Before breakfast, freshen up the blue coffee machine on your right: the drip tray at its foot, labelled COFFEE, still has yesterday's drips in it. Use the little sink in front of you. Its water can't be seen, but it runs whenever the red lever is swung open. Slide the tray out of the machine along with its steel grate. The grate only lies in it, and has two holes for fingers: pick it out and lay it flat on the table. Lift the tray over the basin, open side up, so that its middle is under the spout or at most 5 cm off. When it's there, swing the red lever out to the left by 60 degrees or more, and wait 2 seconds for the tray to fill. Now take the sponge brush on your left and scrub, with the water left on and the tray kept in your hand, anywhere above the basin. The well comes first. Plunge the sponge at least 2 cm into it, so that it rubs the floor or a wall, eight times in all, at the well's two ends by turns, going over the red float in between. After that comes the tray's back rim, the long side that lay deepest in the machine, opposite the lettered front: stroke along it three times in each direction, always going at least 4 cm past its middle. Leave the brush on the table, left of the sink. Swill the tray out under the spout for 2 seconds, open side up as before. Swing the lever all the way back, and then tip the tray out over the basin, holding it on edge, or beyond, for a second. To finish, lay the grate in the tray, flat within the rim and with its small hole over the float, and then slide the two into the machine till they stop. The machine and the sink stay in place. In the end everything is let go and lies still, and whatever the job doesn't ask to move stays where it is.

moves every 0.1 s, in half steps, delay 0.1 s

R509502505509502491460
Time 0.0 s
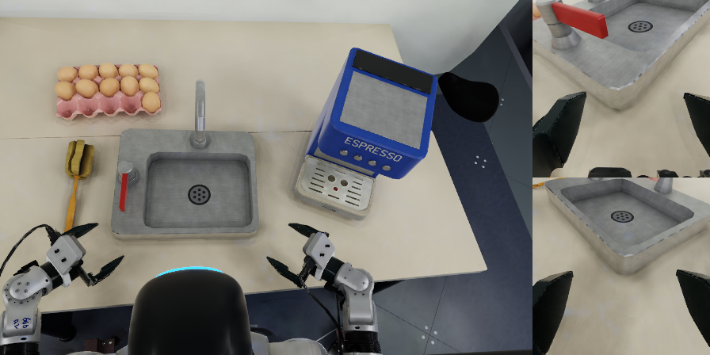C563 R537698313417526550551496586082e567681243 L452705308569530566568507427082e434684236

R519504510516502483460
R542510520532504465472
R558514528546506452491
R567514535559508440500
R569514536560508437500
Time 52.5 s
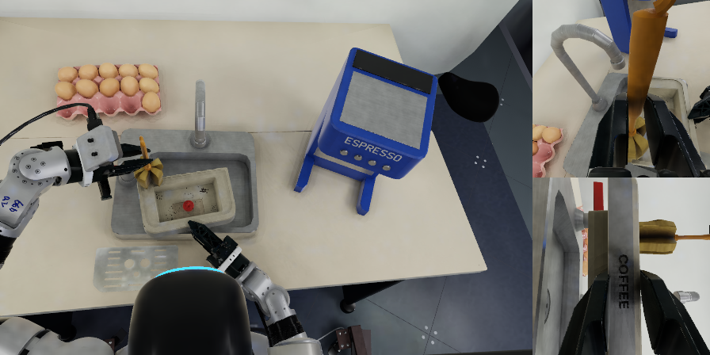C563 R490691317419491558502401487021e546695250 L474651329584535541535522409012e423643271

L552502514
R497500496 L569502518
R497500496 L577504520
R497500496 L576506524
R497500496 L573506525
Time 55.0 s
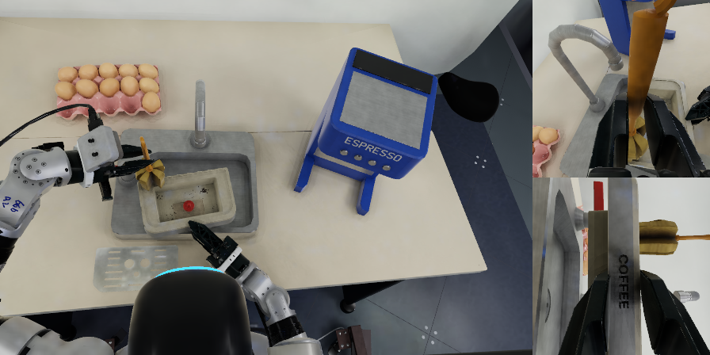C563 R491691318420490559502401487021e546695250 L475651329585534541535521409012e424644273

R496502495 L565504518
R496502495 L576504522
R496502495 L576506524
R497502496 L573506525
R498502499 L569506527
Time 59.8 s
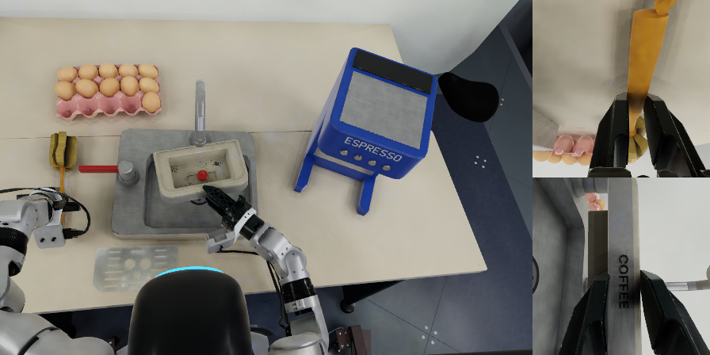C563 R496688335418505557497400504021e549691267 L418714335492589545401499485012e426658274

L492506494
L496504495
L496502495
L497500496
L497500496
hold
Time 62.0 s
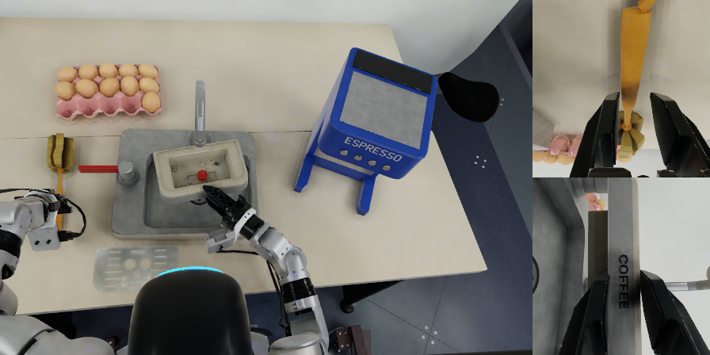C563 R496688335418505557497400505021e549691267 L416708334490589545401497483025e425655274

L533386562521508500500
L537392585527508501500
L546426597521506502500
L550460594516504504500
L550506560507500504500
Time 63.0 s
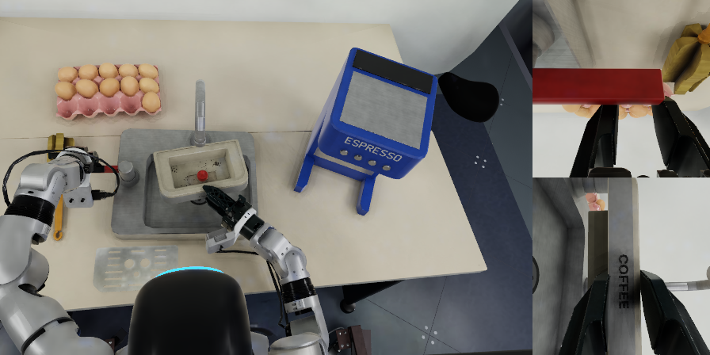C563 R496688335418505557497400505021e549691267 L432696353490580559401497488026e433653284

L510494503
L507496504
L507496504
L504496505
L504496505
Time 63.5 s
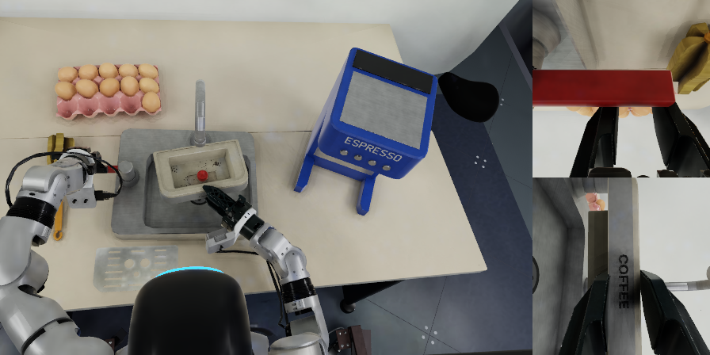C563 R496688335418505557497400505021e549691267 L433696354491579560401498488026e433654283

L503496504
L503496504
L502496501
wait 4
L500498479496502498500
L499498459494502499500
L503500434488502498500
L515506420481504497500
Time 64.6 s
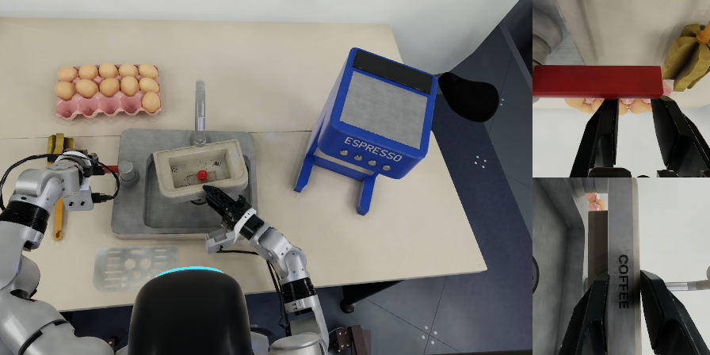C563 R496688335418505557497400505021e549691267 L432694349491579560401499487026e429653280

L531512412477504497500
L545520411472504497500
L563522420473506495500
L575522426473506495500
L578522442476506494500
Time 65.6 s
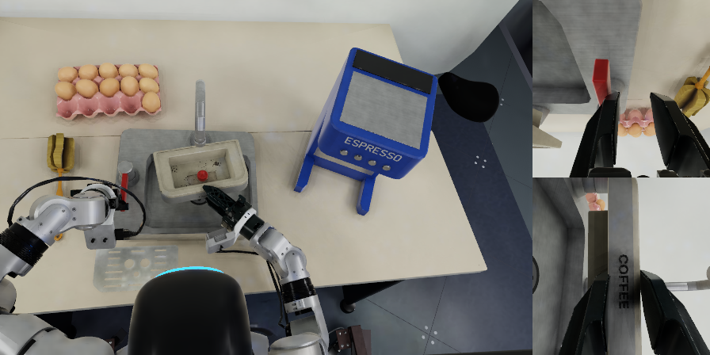C563 R496688335418505557497400505021e549691267 L447694330492589545401497488026e425653274

L509512491495502497500
L509512491495504497500
L511510492495504497500
L508510493495504497500
R506498497506500489490 L507508486495504497500
R511496492511502479490 L506506476496504498500
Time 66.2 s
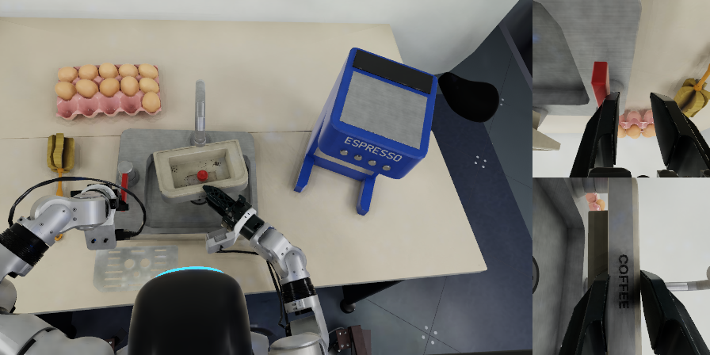C563 R496688335418506557496400504021e550691266 L447694330492589545401498487026e424653272

R525490484522504455490 L502504454
R534492479529506436490 L499498441
R543488478537508425490 L504494437495502497500
R542486477538508423490 L505494439492498498500
R545488479537510420490 L525512441475500496500
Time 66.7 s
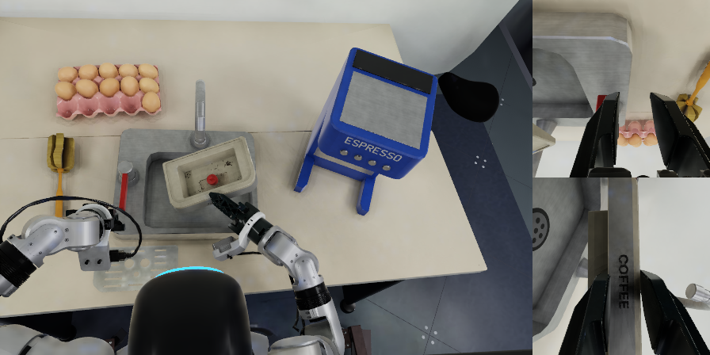C563 R501686330424526560459410487021e556688265 L447695319495591541400498490025e422651268

R546486481537510420490 L536528444463498497500
R544492485536508419490 L550542447452500497500
R541496487535508421490 L548550444448498500500
R537502495536508419490 L539544453453498500500
R530502498536506419490 L529538459459496501500
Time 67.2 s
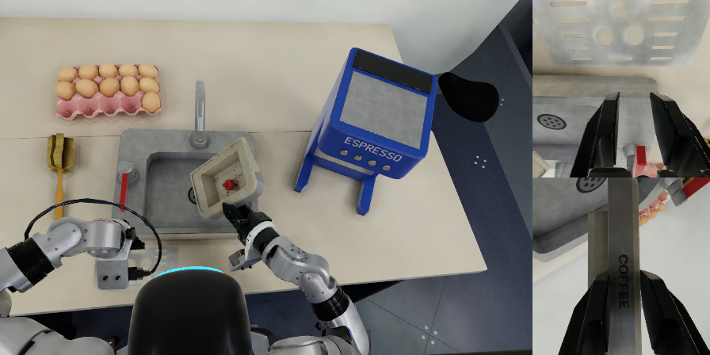C563 R508684325448546572417454469021e564682265 L458702308499599514400500493025e424654272

R526506502535506417490 L517526473472496501500
R524510506534506418490 L512518481481496501500
R521512507526506433490 L502510492492498503500
R521512507521506448490 L497504496e503482508
R519508508511506470490 L493502501e499480506
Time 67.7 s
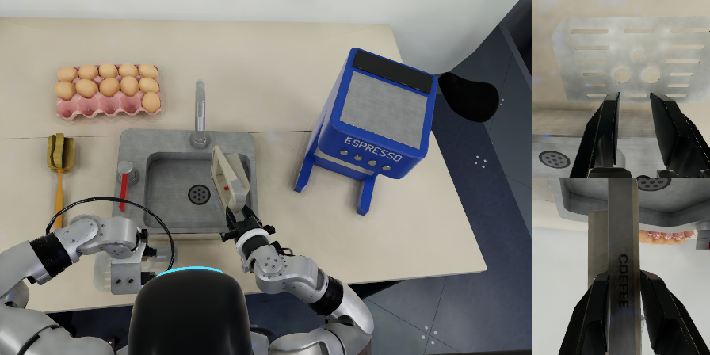C563 R510685325473548583408511464021e564678272 L463706303500600497400500493025e427657276

R516504508508506484490e505490507 L494502499
R514500507505508494490e505490503 L496506495
R513496509504508497490 L496502500
R511494510504506500490 L496500500
R511496510503506499490
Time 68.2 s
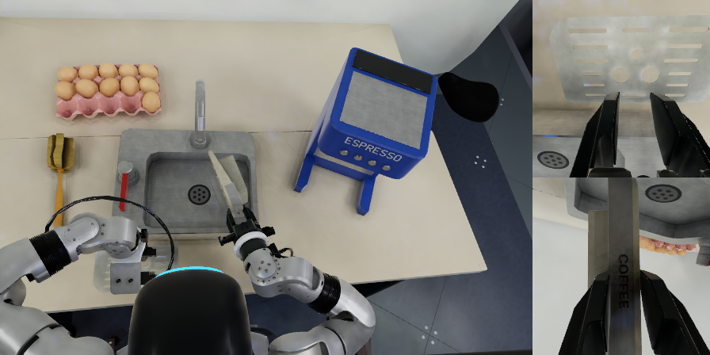C563 R511686324478548585409522464021e565676274 L462706303499600497400499492025e427655277

R510498507503506499490
R510498507503506499490
R506498505
hold
hold
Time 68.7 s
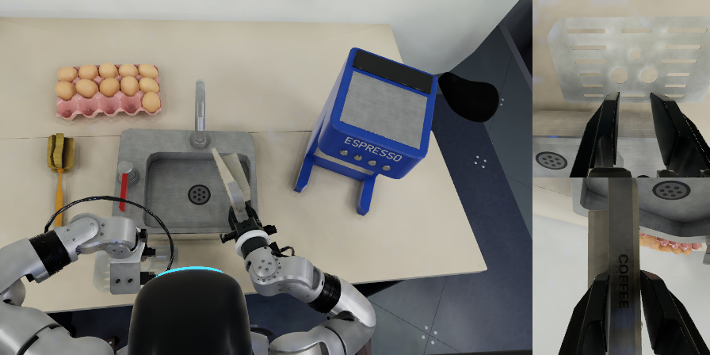C563 R512685326480547586408522467021e565676274 L462707303499600496400499492025e427655277

hold
hold
L500516500499498502500
L500532500
L498546499
L498548499
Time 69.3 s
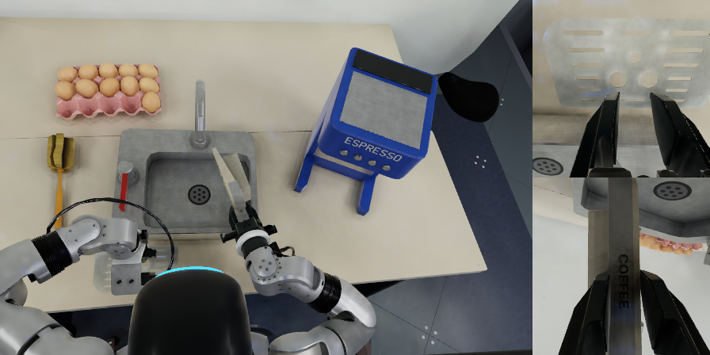C563 R512686326480547586408522467021e565676274 L462709303498600496400498491025e428656277

L500538500
L500530500
L501516498
L501510498
L503504499
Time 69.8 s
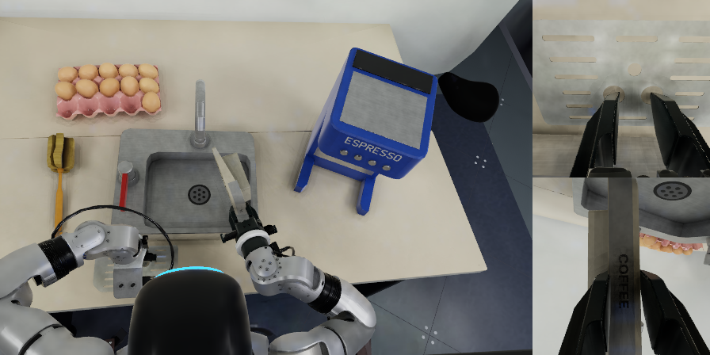C563 R512686326480547586408522467021e565676274 L461716303498600496401497490025e428660277

L504504497
L504504497
L504504497
L504504497
L504504497
R495500497493500512490 L504504497498500499475
R489498494489500526490 L504504497500500500475
R481496492477498551490 L499504497499500502487
R472490490470496570490 L499504497499500502488
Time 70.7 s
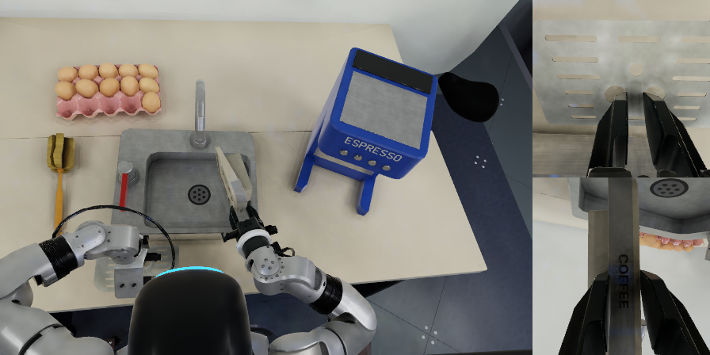C563 R512686325475549583406509467021e565677271 L462716303499600496400498490013e428659277

R472486492465496583490 L499490497499500502488
R472480494465496588490 L499478497499500502488
R476482494465498588490 L499440497
R478482495465498588490 L503406499
R482488495465496588490 L504380500
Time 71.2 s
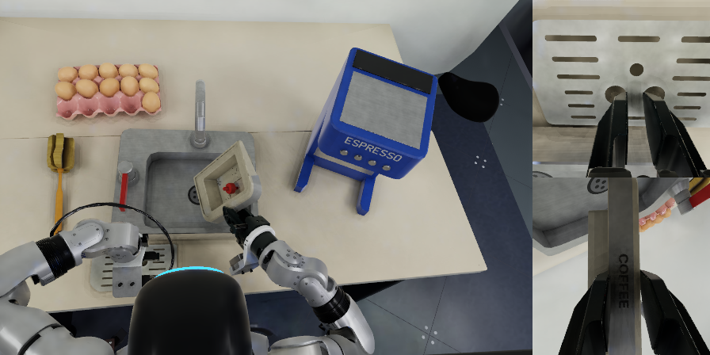C563 R508684324448547572417451472021e565681264 L461710303496600496401496490013e428657277

R486490497465496588490 L509374496
R488494498465496588490 L521374502498498495490e506426510
R488496496465496588490 L534378509496494495490e519426519
R490502488464492585490 L560418527493484496490
R491508479465490583490 L582458541490474497490
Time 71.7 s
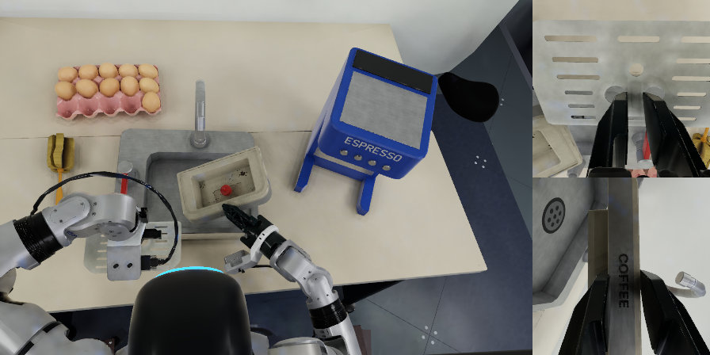C563 R507684324426524562462408491021e562686256 L465683306497600499401497489013e430642280

R482516448475480561490 L601488558494468499490
R475524419483472541490 L600496568497464501490
R471520413493470521490 L600502573498464499490e610484549
R472512424497474514490 L595502577501462498490e617482535
R480502453500482509490 L572502561501470498490
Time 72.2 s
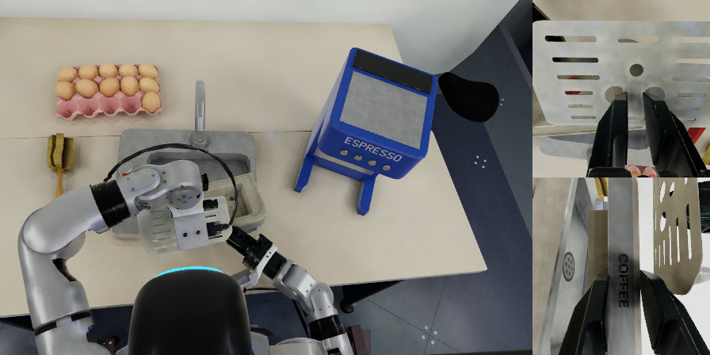C563 R506691314415508552493400505021e560688249 L488681317498600494404496472013e450640293

R484494471501488507490 L552502548501476498490
R488490485501492507490 L523494530503484499490
R490490488501494507490 L509490516503492499490
R490490488500494509490 L498490508
R490492488499496506490 L500492504
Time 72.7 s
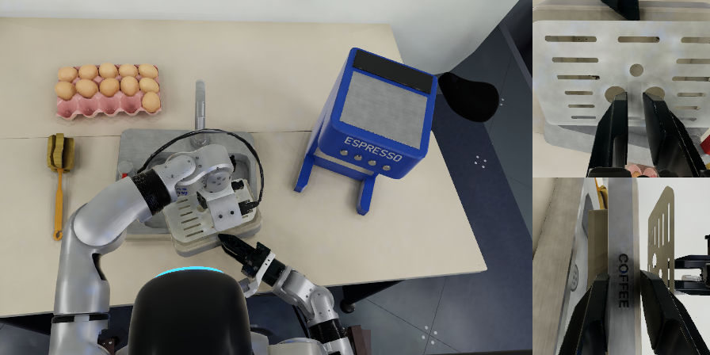C563 R505691311412507548494400503021e561687248 L497682323499600493408497460013e463639296

R491492491499496506490 L502492505
R494492495 L502492505
R496494498 L500494504
R498494499 L502496501
hold
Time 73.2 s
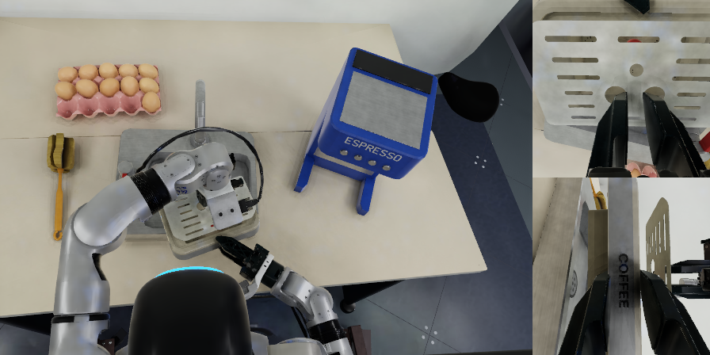C563 R504691310411505546496400504021e561687248 L497681324499600494409497459013e463639296

hold
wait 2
L502514496
L502528492
L500538491
L496540495501500503490
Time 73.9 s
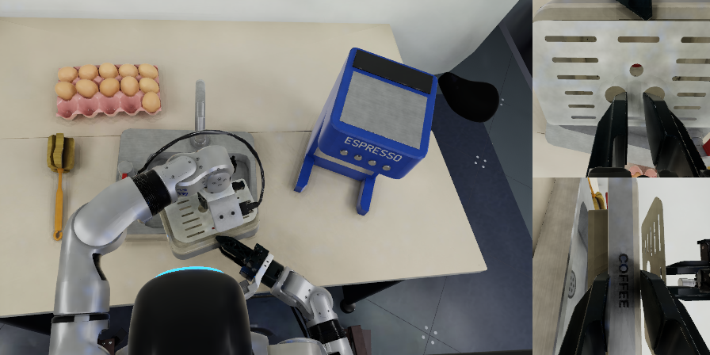C563 R504690310411505546497400504021e561687248 L498683323500600494408497460013e463639296

L496532500e500494500
L495526502e503488499
L495518497
L496512495
L498504499
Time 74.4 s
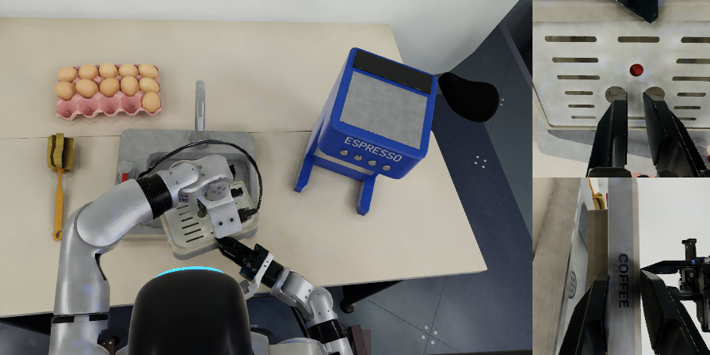C563 R504690309411505546496400504021e561687248 L497688323499600495408497460013e463639296

L496504500
L496502500
L497502501
L497502501
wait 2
L499498502
L498492504500498500490
L497498505500496500490
L499504506
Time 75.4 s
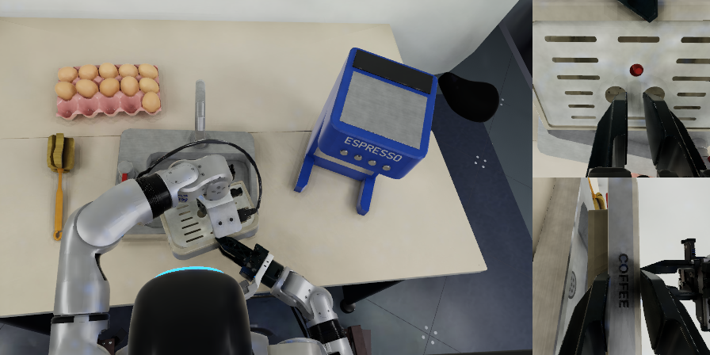C563 R504690309411505546497400504021e561687248 L497688323499600494409497459013e463639296

L500506504
L502504501e504492500
Le503492499
hold
hold
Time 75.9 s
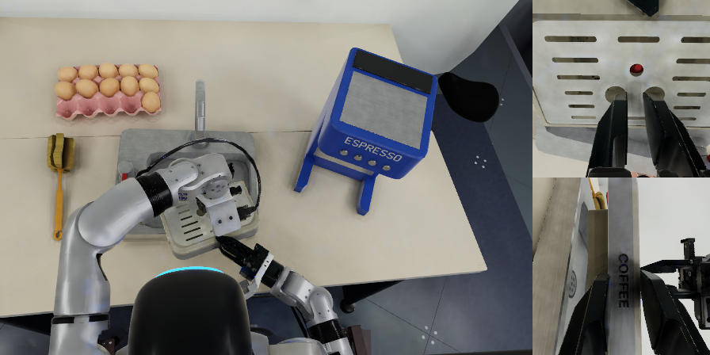C563 R504690310411505546496400504021e561687248 L497689324499600495409497458013e463638295

hold
hold
L500502500500498500514
L500502500500498500510
L501502498500500500508
hold
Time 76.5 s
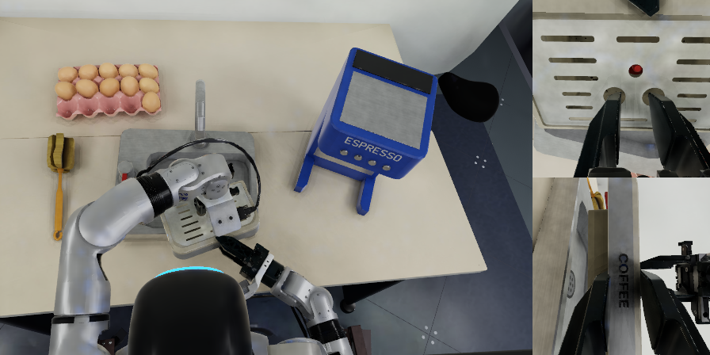C563 R504690310411504546497400504021e561687248 L497689324499600495409497458022e463638295

hold
hold
L500476500
L500452500
L467422494
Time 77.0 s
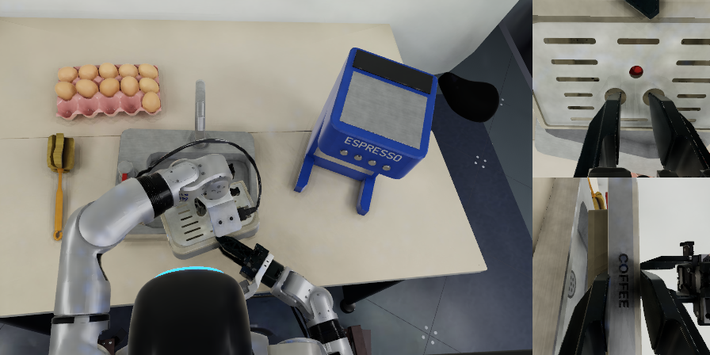C563 R504690310411505546497400504021e561687247 L497686323498600494409496458022e461636295

L435406491
R516502499500510500490 L418422484
R532502499500518500490 L430446479e442454469
R572500502500540500490 L460472486e471464478
R601498506501558498490 L482490491
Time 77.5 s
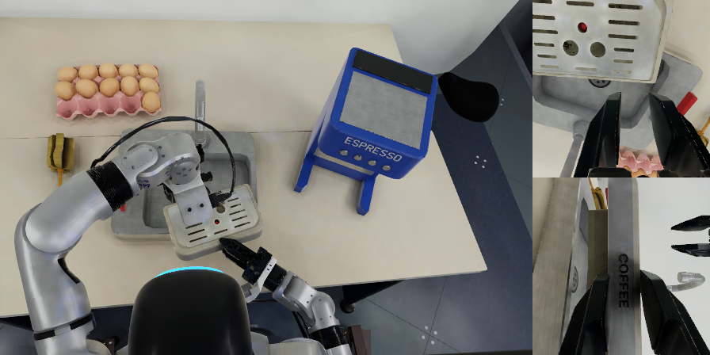C563 R509691309416505554498400506021e560686242 L482671322499600496410498457022e452629291

R624496509502570496490 L498504495
R633494514505572496490
R638502516503562495490
R643512516497554496490 L502496501e510480494
R649526518490538497490 Le511478492
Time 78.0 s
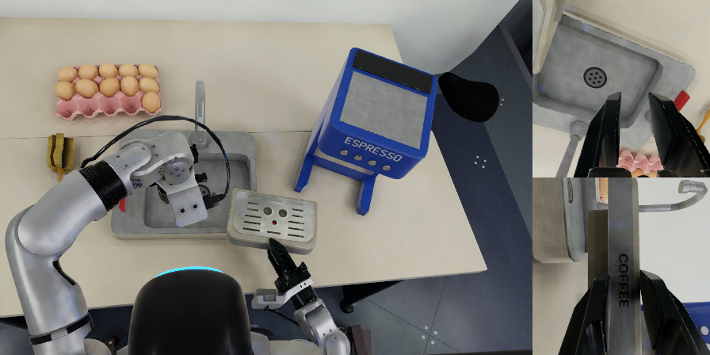C563 R533691310447505585501400506021e558682228 L482672321499600494409497458022e451626290

R656538517484530501490
R639546528480520503490 L497504501
R618546537479514505490
R580542545479510505490
R553540541480506503490
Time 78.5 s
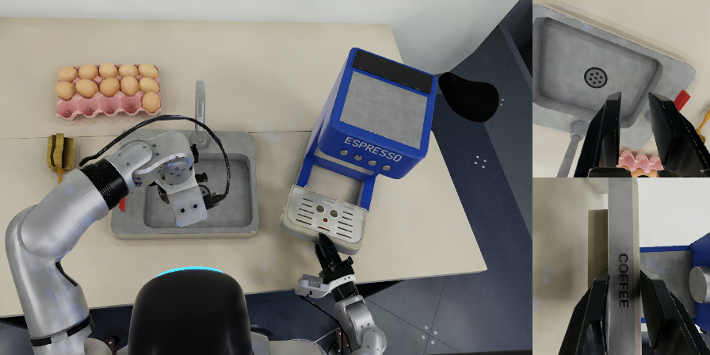C563 R559698317462514591503401516021e565679234 L482672321499600494409497458022e452624289

R525530522485504503490 Le510484494
R517520507491502500490 Le509486496
R513508498
R510504498 L498504499
R509500500
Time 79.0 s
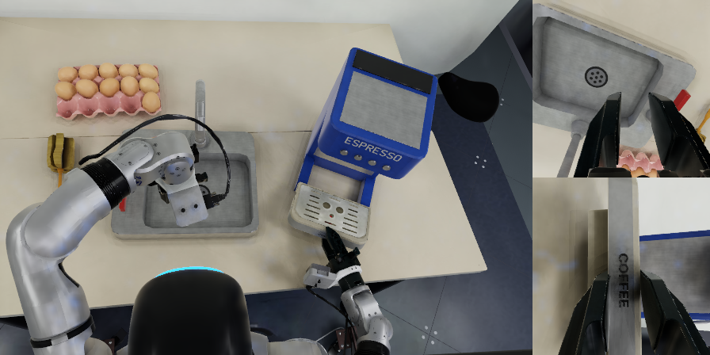C563 R563702322463519591506403523021e567680241 L482671321499600494409497458022e453622288

R509500500
R507500499
R504500500
hold
hold
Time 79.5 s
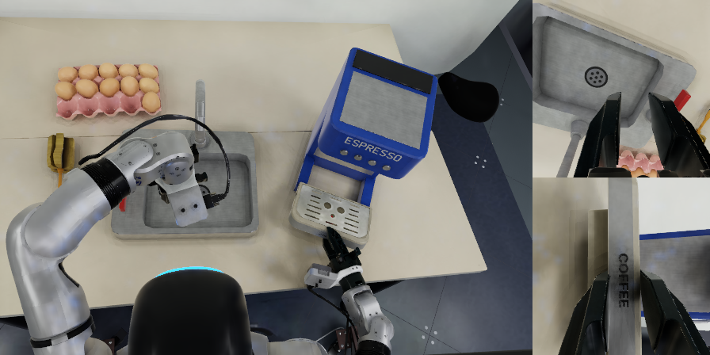C563 R564702322463520591506403524021e568679241 L482671321499600495409497458022e453622288

R509504518498502499508
R515508535496502498500
R519520553483500502500
R519532558472500506500
R524536558466502509500
